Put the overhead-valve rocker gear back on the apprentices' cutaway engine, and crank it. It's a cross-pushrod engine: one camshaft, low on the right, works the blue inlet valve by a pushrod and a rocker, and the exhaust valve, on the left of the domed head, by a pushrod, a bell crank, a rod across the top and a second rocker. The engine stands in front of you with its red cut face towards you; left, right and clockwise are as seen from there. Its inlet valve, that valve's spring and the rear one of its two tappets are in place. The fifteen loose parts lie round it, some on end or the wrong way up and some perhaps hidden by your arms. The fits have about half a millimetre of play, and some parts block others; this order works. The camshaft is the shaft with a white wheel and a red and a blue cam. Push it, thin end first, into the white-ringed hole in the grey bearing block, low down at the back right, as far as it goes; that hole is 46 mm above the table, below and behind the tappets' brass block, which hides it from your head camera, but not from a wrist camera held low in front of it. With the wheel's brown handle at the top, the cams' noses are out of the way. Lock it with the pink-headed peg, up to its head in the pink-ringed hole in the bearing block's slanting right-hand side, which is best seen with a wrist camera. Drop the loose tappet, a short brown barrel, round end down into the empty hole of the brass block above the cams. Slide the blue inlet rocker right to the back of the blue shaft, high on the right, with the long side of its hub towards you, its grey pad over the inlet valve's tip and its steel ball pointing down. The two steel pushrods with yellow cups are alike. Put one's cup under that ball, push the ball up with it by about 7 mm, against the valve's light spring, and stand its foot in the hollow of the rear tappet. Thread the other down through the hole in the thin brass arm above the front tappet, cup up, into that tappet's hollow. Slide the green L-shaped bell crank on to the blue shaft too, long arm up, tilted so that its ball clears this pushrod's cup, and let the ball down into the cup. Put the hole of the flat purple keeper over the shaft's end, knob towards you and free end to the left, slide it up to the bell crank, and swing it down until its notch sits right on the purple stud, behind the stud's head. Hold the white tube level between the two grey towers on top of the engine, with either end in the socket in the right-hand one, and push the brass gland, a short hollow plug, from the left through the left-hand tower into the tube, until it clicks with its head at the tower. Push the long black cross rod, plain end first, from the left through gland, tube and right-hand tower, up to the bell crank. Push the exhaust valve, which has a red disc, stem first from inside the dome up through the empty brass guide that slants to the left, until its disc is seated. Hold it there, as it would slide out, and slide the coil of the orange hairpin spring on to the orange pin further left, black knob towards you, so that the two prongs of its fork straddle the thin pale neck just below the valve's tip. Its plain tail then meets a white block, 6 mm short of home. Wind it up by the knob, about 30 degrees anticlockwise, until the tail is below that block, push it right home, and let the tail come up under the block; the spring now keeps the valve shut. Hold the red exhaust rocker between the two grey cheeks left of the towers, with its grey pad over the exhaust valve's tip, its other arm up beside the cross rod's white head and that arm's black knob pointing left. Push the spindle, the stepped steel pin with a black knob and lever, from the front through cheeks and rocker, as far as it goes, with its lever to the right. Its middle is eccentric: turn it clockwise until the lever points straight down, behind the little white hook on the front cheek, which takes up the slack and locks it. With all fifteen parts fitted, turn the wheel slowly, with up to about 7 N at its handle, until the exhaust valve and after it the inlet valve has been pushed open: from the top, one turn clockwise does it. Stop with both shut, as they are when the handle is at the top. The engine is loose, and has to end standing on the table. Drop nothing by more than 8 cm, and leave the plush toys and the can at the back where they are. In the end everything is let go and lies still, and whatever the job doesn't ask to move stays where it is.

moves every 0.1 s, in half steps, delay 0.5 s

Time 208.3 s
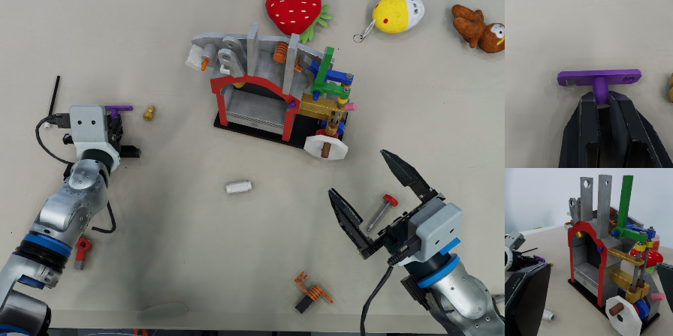C568 R532622300442491581581496558080e572602230 L440667343500543590600500500010e427638259

R522508495
R522508495500498500500
R516506497
R512504499
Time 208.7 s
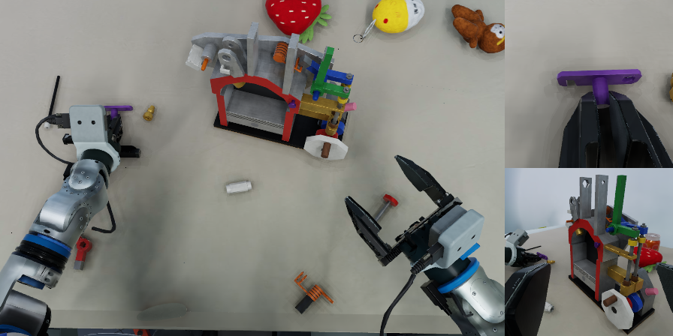C568 R537623299439490579579496561080e572601230 L440667343500543590600500500010e427638259

R508504500
R506504500
R506504500
R506504500
